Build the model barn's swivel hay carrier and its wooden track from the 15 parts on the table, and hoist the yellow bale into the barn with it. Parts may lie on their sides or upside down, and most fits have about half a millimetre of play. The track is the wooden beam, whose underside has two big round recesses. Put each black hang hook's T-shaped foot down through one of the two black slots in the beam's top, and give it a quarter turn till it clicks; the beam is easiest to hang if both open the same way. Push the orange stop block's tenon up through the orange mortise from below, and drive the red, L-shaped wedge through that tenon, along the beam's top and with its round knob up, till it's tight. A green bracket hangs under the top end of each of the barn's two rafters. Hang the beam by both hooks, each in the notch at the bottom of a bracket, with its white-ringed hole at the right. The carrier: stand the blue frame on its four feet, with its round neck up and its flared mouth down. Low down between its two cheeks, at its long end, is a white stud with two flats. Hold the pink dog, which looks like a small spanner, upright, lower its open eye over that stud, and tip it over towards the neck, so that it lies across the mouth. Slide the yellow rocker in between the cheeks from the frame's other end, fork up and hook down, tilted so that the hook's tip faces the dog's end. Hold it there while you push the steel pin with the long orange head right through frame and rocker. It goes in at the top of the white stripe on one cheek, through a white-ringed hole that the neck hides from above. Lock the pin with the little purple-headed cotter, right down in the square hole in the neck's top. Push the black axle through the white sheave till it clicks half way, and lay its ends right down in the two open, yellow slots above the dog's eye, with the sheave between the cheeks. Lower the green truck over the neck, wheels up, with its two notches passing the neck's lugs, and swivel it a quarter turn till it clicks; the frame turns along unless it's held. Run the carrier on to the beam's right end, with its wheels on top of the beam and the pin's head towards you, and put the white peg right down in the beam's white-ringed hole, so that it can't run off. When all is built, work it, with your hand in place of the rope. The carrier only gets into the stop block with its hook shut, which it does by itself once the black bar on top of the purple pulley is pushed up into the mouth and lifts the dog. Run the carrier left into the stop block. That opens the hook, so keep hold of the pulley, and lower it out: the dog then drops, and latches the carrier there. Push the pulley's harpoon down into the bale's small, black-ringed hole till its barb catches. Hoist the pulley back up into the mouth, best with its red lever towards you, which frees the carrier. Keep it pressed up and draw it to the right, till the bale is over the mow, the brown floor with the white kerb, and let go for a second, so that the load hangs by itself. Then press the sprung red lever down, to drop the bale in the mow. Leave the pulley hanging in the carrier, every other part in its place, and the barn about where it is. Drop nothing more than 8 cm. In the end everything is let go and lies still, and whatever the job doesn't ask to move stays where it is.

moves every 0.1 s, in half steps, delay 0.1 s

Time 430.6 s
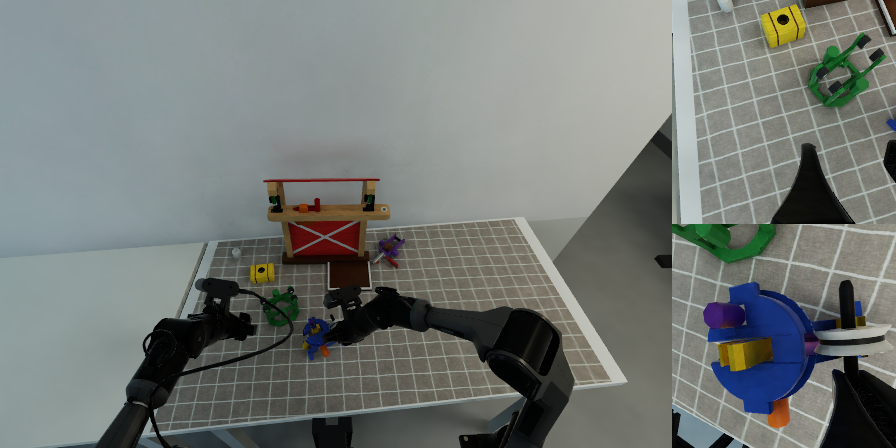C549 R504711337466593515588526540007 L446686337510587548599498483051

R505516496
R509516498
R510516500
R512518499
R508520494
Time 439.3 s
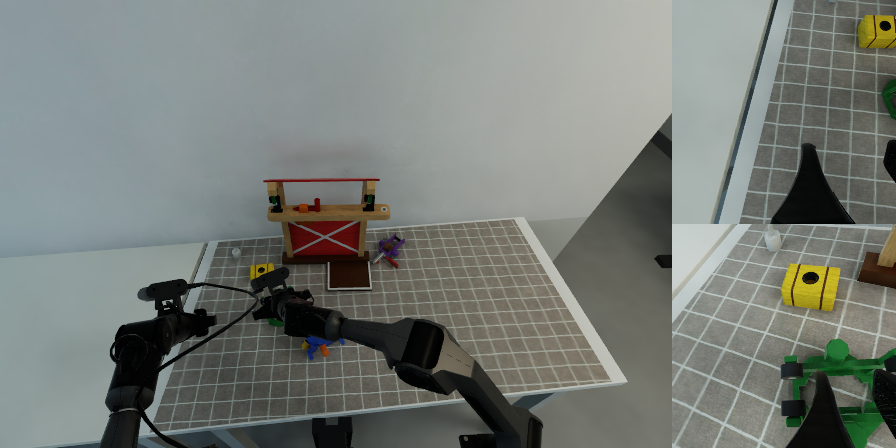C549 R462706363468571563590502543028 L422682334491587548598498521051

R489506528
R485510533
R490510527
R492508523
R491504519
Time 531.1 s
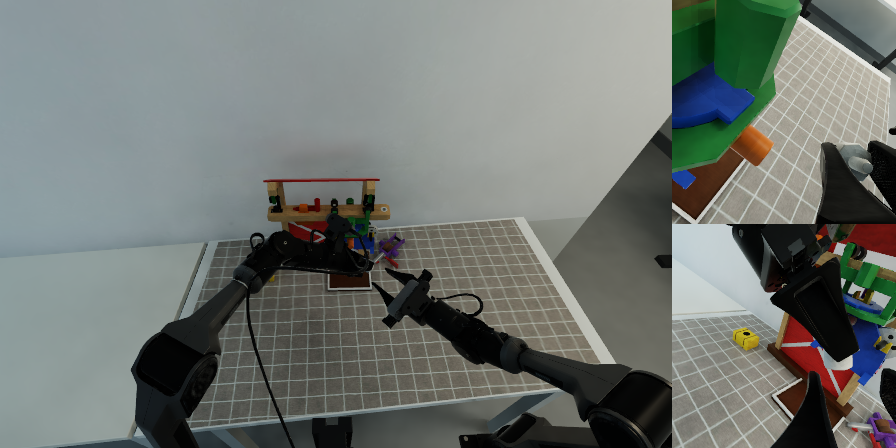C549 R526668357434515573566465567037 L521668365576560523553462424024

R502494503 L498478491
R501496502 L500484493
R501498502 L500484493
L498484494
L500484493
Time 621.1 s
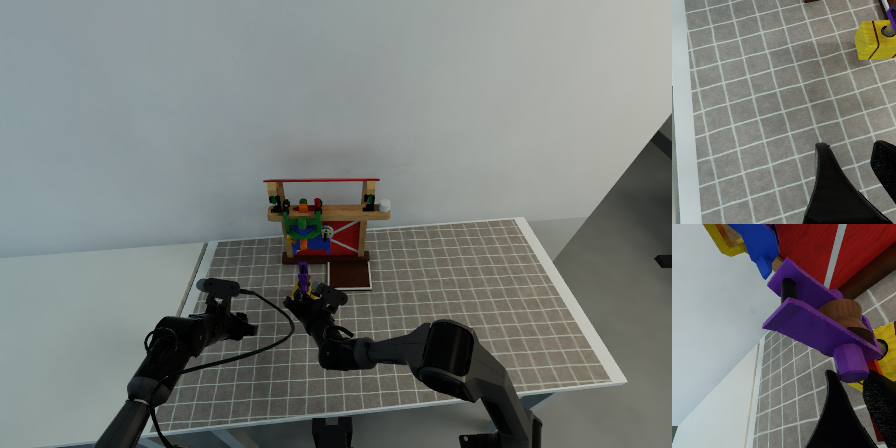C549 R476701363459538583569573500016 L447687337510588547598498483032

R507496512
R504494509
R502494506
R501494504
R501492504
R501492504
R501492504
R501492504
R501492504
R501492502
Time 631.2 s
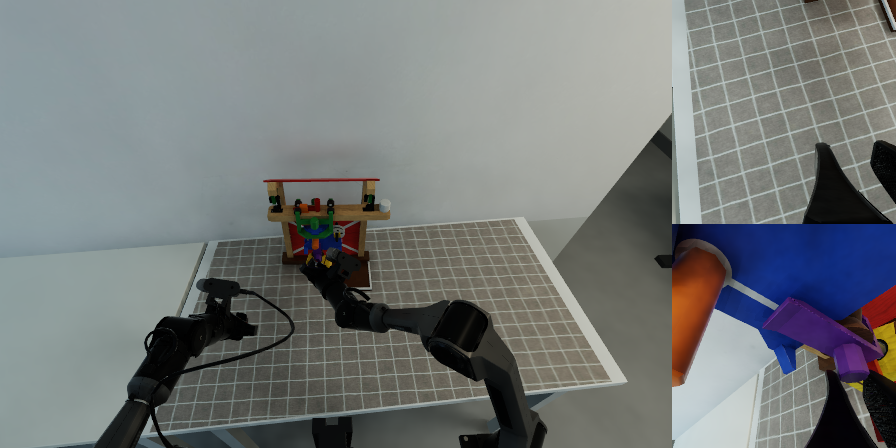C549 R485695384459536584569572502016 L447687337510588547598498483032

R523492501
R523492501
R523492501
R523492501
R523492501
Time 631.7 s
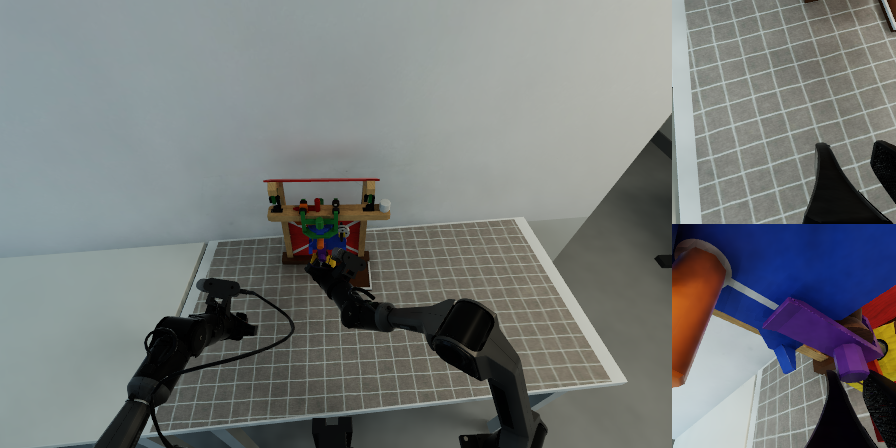C549 R488695384459537584569572502016 L447687337510588547598498483032

R524492502
R526492501
R523492501
R523492501
R524492502
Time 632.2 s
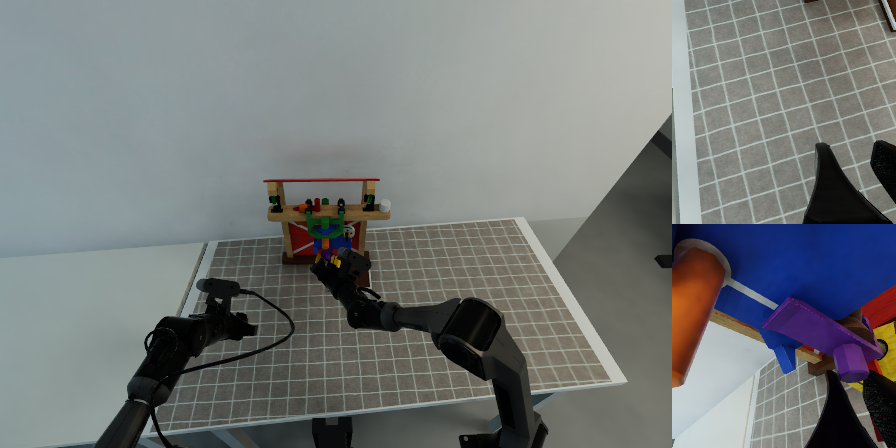C549 R491695384459537583569572502016 L447687337510588547598498483032

R524492502
R524492502
R526492501
R524492502
R526492501
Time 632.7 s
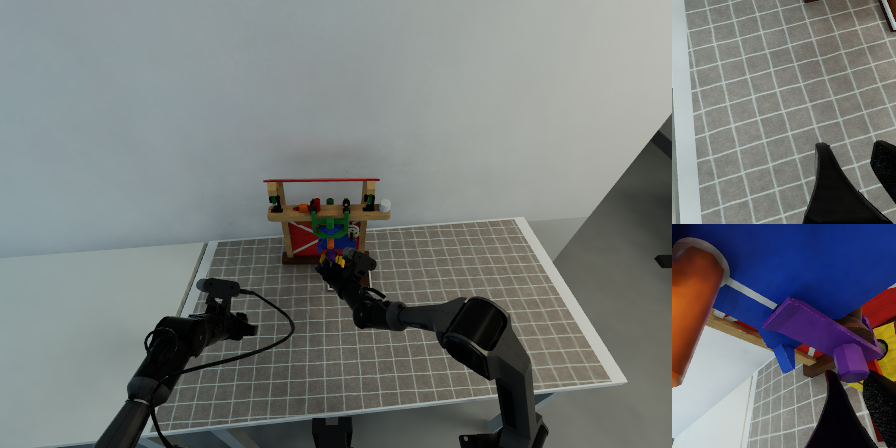C549 R494695384459537583569572502016 L447687337510588547598498483032

R527490503
R524490502502504503490
R524490502502504503490
R527490503504504505490
R527490503504504505490
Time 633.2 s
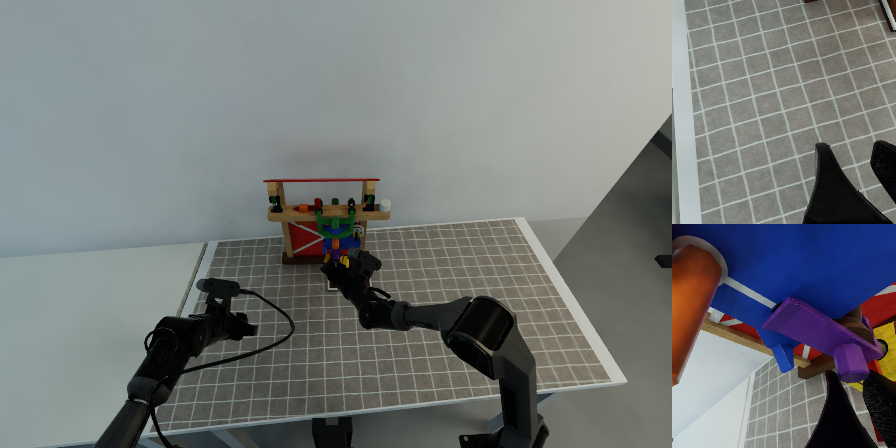C549 R497695384459538583570572502016 L447687337510588547598498483032

R527490503504504505490
R525490504
R524490502
R524488502
R526490501
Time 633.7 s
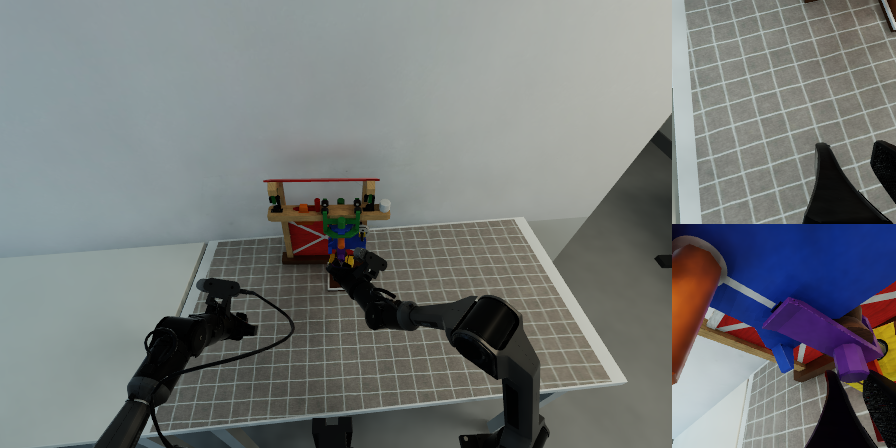C549 R501695384459537583569572502016 L447687337510588547598498483032

R524490502
R525490504
R527490503
R526490501
R521494502
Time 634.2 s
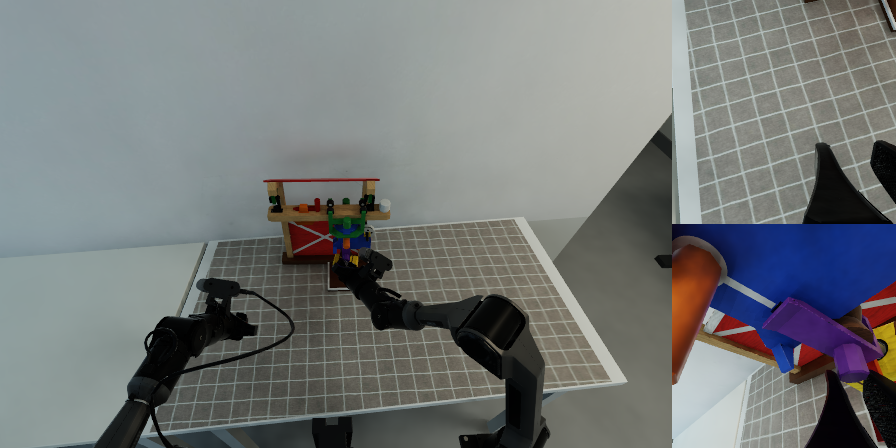C549 R504695384459537583569572502016 L447687337510588547598498483032

R518500501
R516504501501502502490
R513502501
R511502502
R510502500
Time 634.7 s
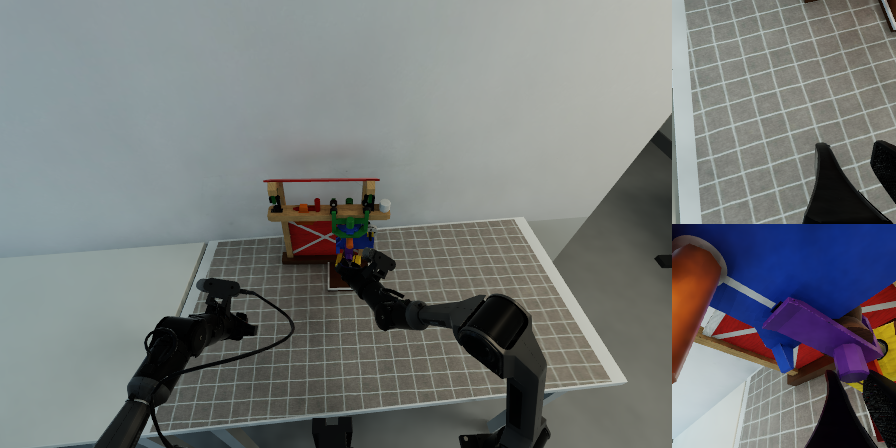C549 R506695385459536584569572503016 L447687337510588547598498483031

R510502500
R510502500
R510502500
R510502500
R509502498
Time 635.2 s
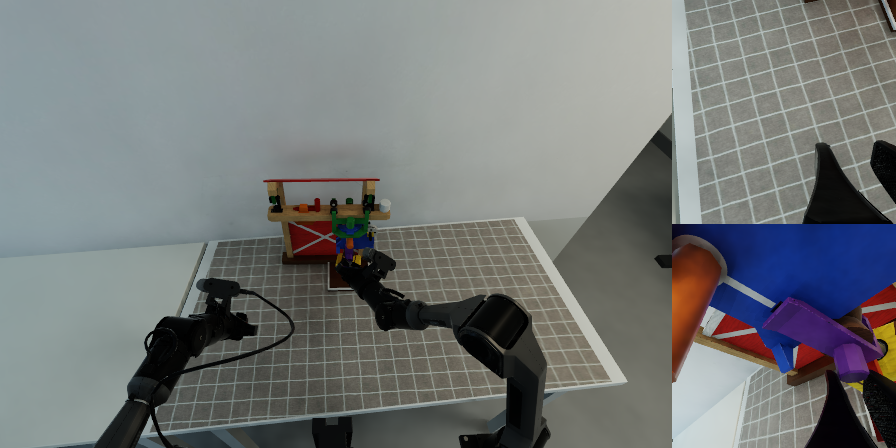C549 R506695385459536584569572503016 L447687337510588547598498483031

R506500498
hold
hold
hold
R502502499498502501514
R502504499498502501512
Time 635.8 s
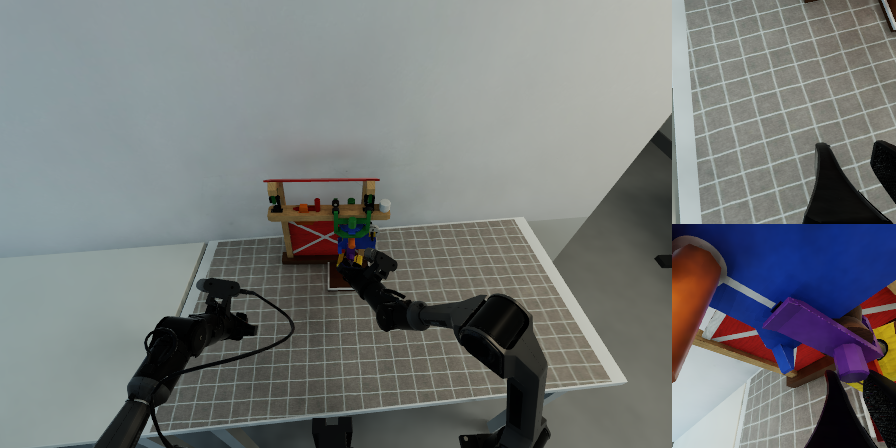C549 R507695385459536584569573503016 L447687337510588547598498483031

R508494477498500501509
R518486454
R522486442498496494500
R518490440499492486500
R505498459506482468495
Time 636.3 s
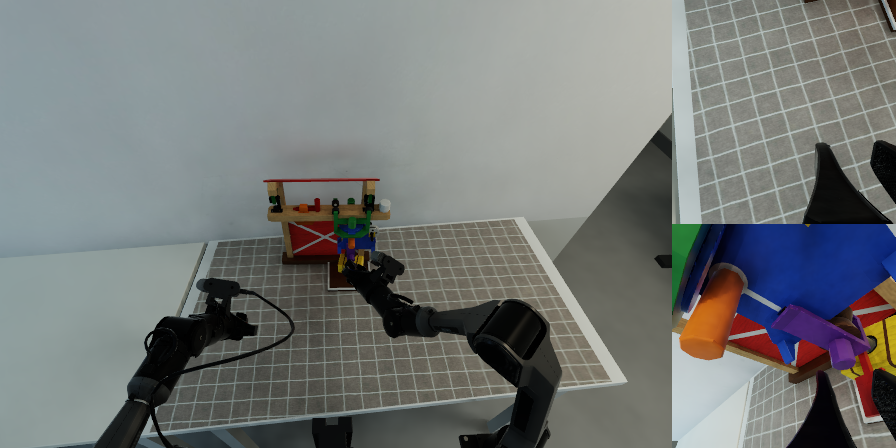C549 R510691379459535584569573503027 L447687337510588547598498483031

R495504476510474453495
R489516488513466441490
R484520492516462434492
R484520499519460434490
R484518502519458434494
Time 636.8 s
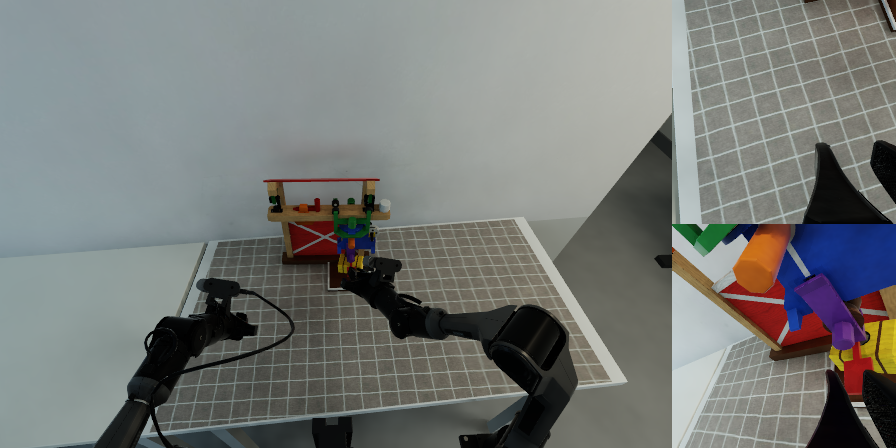C549 R511691376456541580586546523013 L447687337510588547598498483031

R488518504518460440490
R490518503517464445493
R493516500514470455500
R493516500510474463500
R494514499504484475500
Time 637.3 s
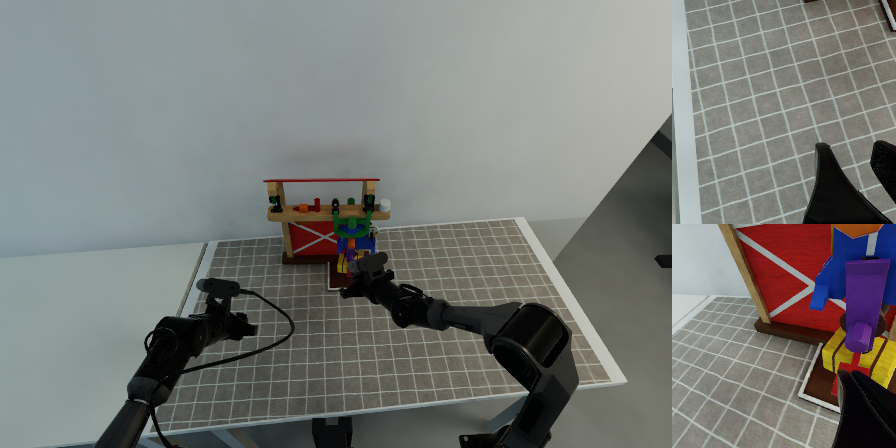C549 R511693377454547575587510547000 L447687337510588547598498483031

R494512499501490484500
R493510498498494491500
R493510498
R496510498
R496510498
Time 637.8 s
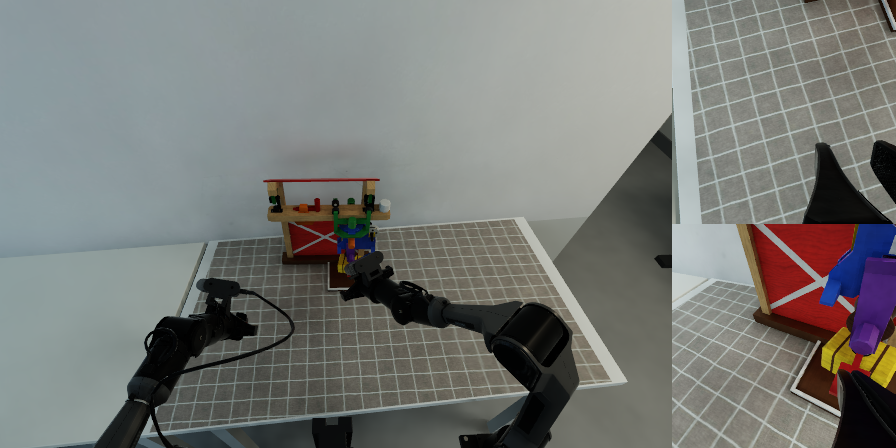C549 R510693377453548574585501553000 L447687337510588547598498483031

R496510498
R495510496
R495510496
R495510496
R495510496
R495510496
R496510498
R497508500
R497506500
R497506500
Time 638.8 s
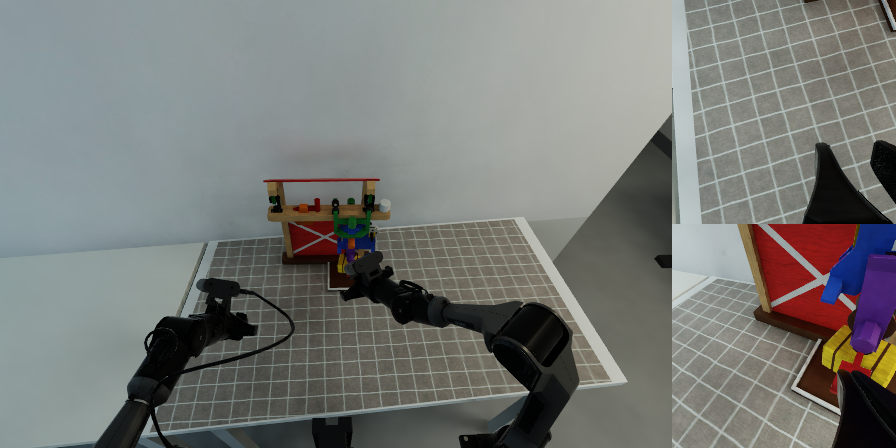C549 R510694377453549573585502553000 L447687337510588547598498483031

R497508500
R497508500
R497508500
R498506501
R498506501
R500506500
R500508500
R499508498
R499508498
R499508498
R500508500
R500508500
R499508498
R499508498
R499508498
R500508500
R500508500
R499508498
R499508498
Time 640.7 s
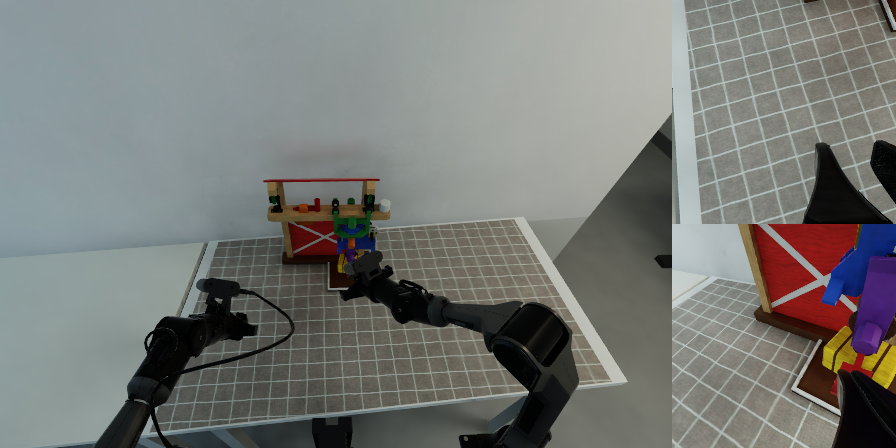C549 R510693377453549573585502553000 L447687337510588547598498483031

R499508498
R500508500
R500508500
R499508498
R499508498
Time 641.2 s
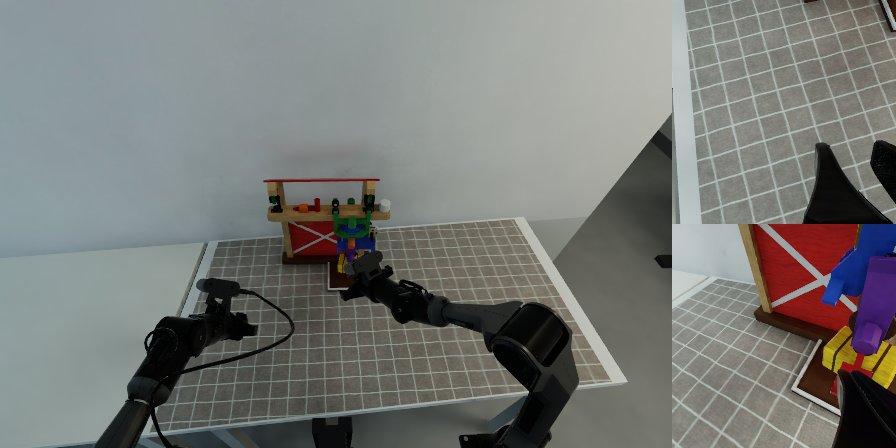C549 R510693377453549573585502553000 L447687337510588547598498483031

R499508498
R500512507
R501516514498502497500
R501518519
R501518522498502494500
R502518516
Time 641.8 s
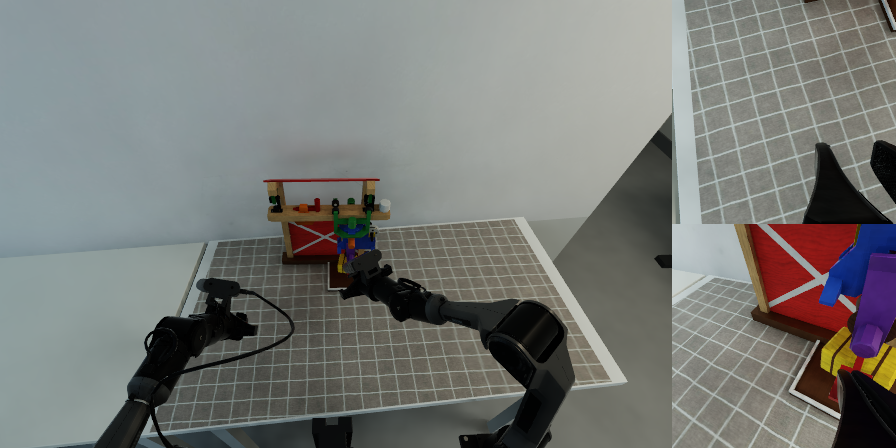C549 R510695379454550573585501553000 L447687337510588547598498483031

R501518512501500494500
R502522506
R502526503
R500522500
R498520494
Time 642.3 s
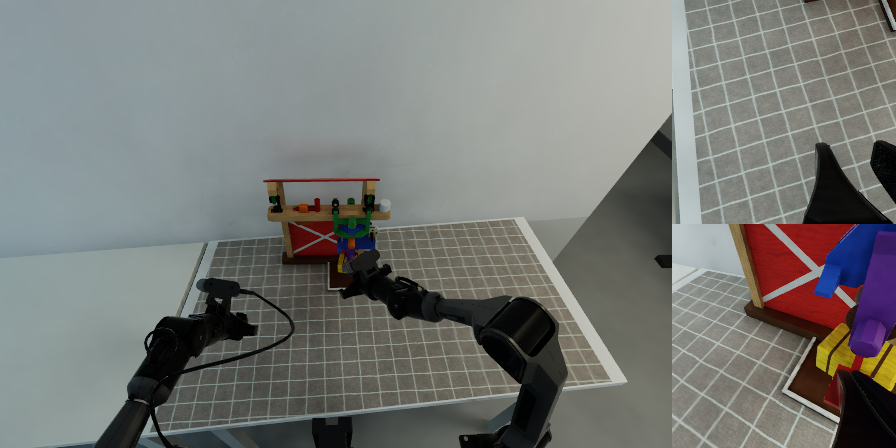C549 R510698381455551573585499553000 L447687337510588547598498483031

R500522490
R502524489
R499526488
R498530487
R498532484
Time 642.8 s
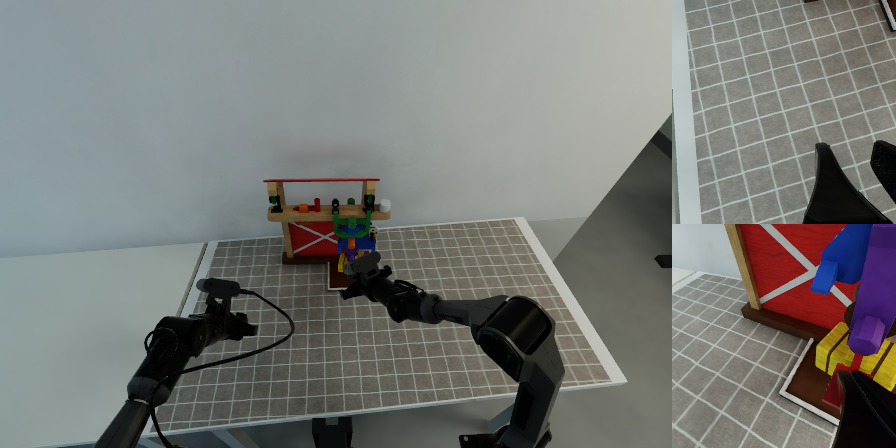C549 R511699381456549575586499551000 L447687337510588547598498483031

R500536483495498496500
R500536483495498496500
R500536483
R500534483
R500532483
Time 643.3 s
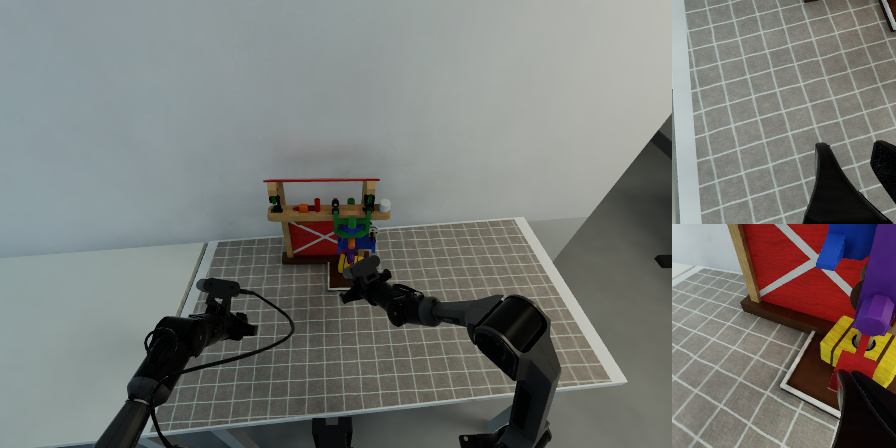C549 R511702380456550575586499552000 L447687337510588547598498483031

R499526486
R499522488
R500520490
R500518490
R501504494
